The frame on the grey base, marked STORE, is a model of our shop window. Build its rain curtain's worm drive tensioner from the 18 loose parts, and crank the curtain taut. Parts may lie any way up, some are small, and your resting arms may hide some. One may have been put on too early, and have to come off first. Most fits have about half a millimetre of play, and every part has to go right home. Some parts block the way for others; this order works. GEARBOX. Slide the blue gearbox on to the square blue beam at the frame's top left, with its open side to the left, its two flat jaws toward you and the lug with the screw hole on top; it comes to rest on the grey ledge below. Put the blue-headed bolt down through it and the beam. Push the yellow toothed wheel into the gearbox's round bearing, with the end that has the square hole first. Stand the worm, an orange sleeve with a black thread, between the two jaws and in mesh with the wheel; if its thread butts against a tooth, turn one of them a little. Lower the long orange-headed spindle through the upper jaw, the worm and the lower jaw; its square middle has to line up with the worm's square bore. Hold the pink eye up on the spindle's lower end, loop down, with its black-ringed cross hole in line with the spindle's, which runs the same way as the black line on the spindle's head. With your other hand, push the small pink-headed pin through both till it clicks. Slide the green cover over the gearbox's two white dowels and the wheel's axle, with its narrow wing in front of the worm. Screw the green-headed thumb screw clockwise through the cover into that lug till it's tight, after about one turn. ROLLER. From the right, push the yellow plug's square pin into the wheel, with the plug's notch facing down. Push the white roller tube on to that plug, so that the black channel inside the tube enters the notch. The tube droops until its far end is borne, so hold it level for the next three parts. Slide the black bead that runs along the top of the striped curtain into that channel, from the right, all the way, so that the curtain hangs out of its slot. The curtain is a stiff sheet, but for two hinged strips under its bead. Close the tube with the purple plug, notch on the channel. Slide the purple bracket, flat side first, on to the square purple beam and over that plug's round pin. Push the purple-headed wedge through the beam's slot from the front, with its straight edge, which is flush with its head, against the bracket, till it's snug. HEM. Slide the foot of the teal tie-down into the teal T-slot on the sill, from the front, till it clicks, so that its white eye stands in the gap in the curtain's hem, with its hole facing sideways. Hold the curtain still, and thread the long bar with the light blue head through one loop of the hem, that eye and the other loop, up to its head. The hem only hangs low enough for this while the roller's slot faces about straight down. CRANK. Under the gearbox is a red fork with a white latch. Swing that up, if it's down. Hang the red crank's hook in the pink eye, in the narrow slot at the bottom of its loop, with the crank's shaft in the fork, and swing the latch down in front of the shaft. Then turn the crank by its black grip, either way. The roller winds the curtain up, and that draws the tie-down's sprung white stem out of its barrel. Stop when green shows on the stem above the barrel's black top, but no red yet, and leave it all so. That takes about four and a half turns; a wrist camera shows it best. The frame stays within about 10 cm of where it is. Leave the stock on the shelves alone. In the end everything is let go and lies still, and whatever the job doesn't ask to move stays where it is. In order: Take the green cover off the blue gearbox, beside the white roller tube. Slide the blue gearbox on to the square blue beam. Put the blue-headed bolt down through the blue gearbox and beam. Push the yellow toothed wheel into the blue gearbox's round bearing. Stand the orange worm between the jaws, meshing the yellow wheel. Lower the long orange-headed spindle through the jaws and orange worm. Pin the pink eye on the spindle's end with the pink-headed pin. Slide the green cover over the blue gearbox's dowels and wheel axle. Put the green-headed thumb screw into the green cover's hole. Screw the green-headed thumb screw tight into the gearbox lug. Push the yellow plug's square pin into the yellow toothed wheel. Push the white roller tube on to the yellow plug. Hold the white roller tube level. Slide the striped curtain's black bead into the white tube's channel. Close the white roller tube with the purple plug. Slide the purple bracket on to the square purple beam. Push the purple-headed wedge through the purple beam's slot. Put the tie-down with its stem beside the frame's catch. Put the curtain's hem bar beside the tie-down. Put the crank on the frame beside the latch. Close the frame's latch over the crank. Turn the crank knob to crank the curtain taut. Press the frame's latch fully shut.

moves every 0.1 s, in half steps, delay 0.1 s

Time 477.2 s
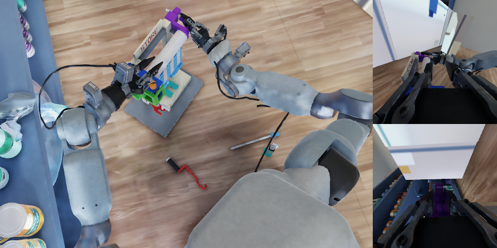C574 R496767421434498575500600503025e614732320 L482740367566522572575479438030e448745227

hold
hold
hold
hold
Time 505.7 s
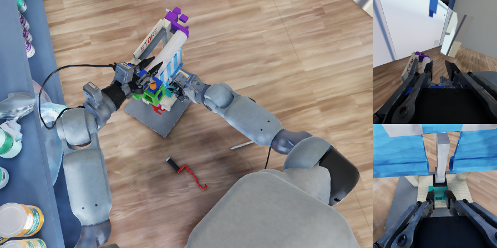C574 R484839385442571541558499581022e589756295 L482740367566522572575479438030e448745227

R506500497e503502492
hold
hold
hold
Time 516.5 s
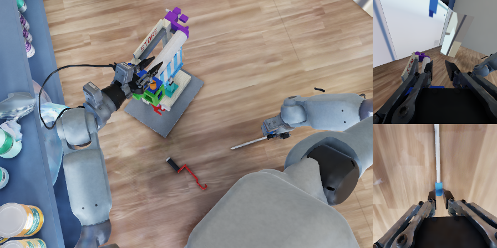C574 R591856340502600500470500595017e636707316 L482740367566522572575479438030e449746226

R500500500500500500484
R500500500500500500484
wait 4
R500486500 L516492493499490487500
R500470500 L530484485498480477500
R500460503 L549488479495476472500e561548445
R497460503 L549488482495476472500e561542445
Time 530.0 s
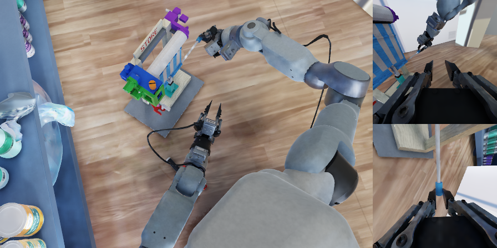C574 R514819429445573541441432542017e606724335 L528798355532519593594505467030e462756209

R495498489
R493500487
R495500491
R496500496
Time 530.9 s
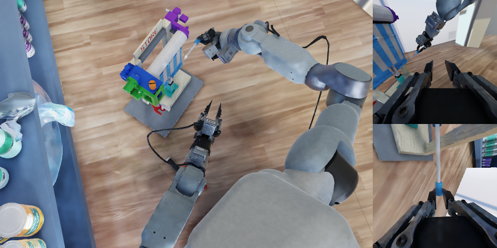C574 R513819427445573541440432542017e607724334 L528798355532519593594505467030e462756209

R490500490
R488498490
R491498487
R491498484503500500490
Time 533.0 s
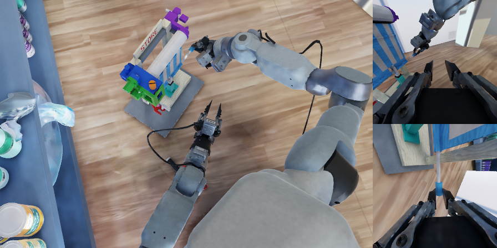C574 R507819418445573541441432543017e608725332 L528798355532519593594505467030e462756209

R491498484
R489500483
R491500484
R493500490
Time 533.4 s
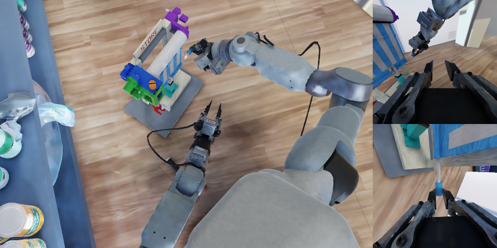C574 R505818415445573541441432543017e609726332 L528798355532519593594505467030e462756209

R492502488
R489502488
R490502490
R492500488
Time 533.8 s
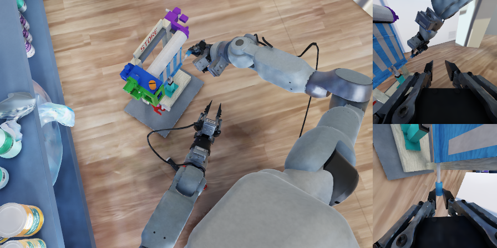C574 R504819414445573541441432543017e609726331 L528798355532519593594505467030e462756209

R493500487
R493500490
R495500494
hold
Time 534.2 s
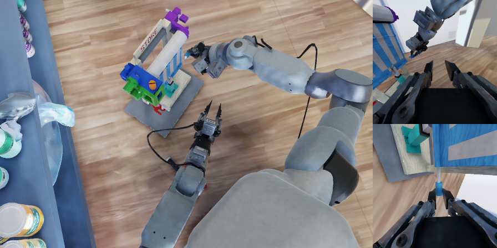C574 R503818412445573541441432543017e609726331 L528798355532519593594505467030e462756209

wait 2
R496500493
R492502488
R489502486
R489500486
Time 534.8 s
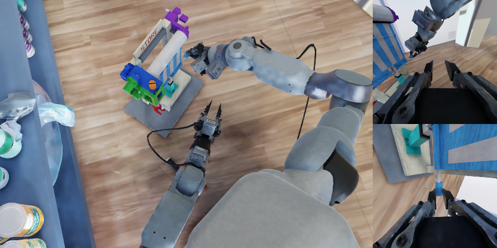C574 R502819411445573541441432542017e609726331 L528798355532519593594505467030e462756209

R492498486
R492498486
R492500486
R492502486
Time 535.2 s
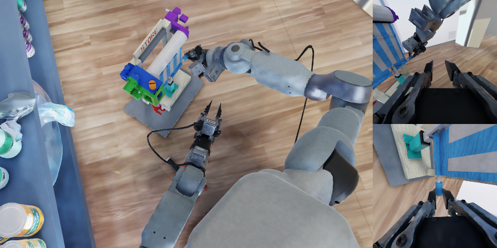C574 R500818409445573541441432542017e609727330 L528798355532519593594505467030e462756209

R491502484
R489502486
R489500486
R491500487
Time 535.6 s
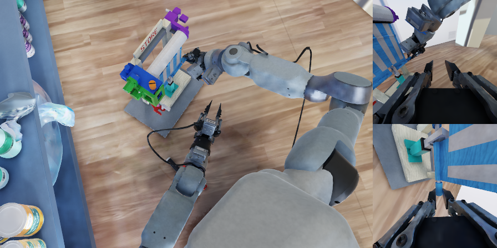C574 R499818406445573541441432542017e609727330 L528798355532519593594505467030e462756209

R495500491
R497500494
hold
hold
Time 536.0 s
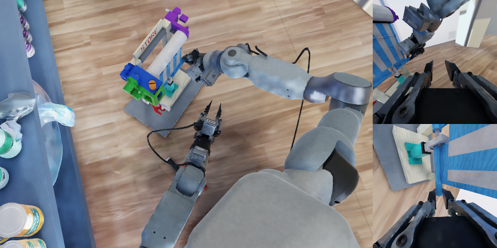C574 R498818405445573541441432543017e609728330 L528798355532519593594505467030e462756209

hold
R499500499500500500514
R499500499500500500512
R499500499500500500510
hold
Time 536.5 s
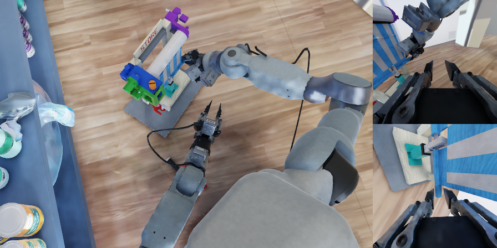C574 R497818405445573541441432542027e609728330 L528798355532519593594505467030e462757209

hold
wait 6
L494500497499498496500e503502494
L478502491495494489500e509506475
L454504477491486478500e519510447
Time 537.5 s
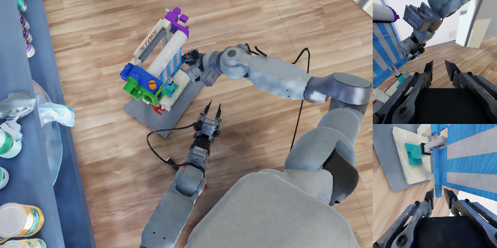C574 R498818405445573541441432542027e609728330 L526799354531519593595501468030e463757205

L426506462488480470500e527512420
L404510445487476466500e534508399
L381510428487470463500e539502384
L366508412487468463500e544492374
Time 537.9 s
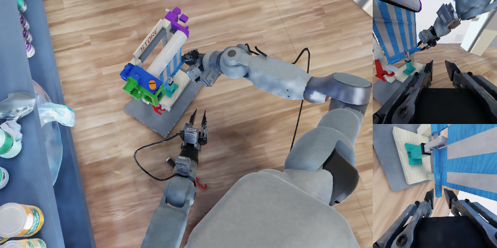C574 R498818405445573541441432542027e609728330 L508801344520522595596476485030e469757188

L356506396488470464500e544480371
L351498385491470470500e541468371
L355492378494472476500e538460377
L372482379496478481500e533454389
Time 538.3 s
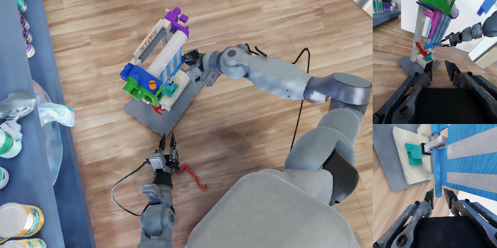C574 R498818405445573541441432542027e609728330 L480802322507525596589455506030e476753165

L389474388498482489500e528452405
L411470405499486493500e521454423
L437472430499490496500e516464444
L463482458e510478466
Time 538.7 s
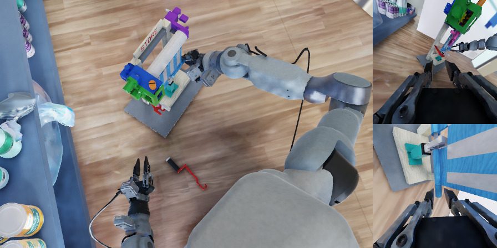C574 R498818405445573541441432542027e609728330 L461797303499527596585450515030e480745149

L486490483e505490487
L499496496
hold
hold
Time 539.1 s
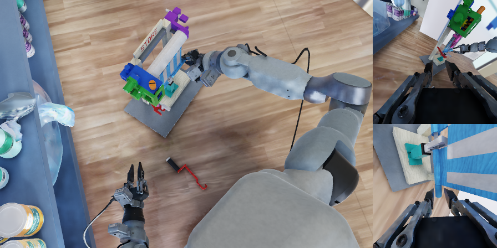C574 R498818405445573541441432542027e610726330 L460796301498527596585450516030e481743146

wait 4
R514482489500500500508
R528464480501500501508
R535452476501498501505
R532450473
R518466478487502509500
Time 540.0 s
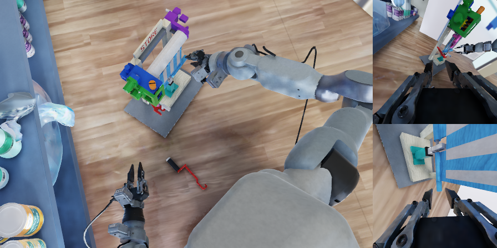C574 R505811401445573541441432542034e616721329 L460796301498527596585450516030e481743146

R505482482474504519500
R505492487471506522500
R510496490471508519500
R505500482470510517500
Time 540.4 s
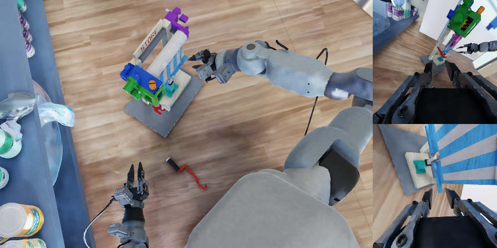C574 R505809396436572528452435558034e620718328 L460796301498527596585450516030e481743146

R504502477470510517500
R500504467467510517500
R501508466467512515500
R498508460466512513500
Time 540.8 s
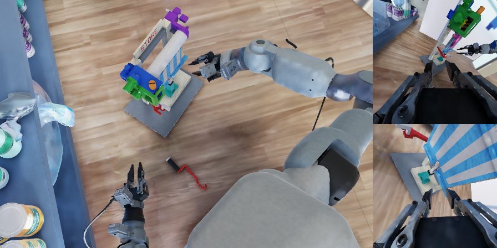C574 R504810389429569516464446576034e621719326 L460796301498527596585450516030e481743146

R497510456467512512500
R496512452467514509500
R495516447466516507500
R492516442464514506500
